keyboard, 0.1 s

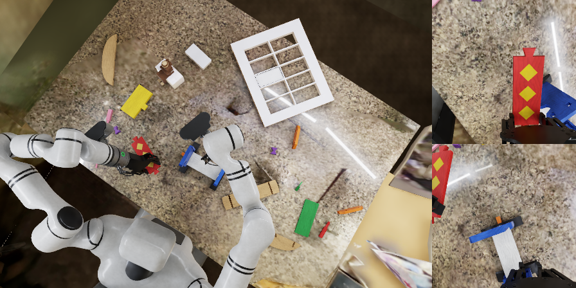R -9 1010 78, -11 99 -4, 73 11 67, 22. L -211 1002 38, 40 91 -13, 79 -27 56, 48. Camera 1163, 1 99 11, 100 -1 0

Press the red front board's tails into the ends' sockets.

R> d5 r11 w4 i1 e3 j2 x1 L> d15 r14 i2 e3 l3 x45
